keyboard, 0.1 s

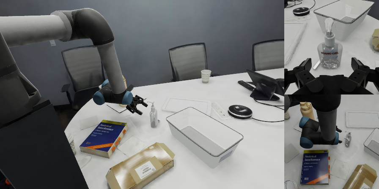R -45 533 827, 78 54 -31, -37 0 -93, 85. Camera 645, -5 46 89, 99 11 0

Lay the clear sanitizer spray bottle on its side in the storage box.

> d5 f3 s1
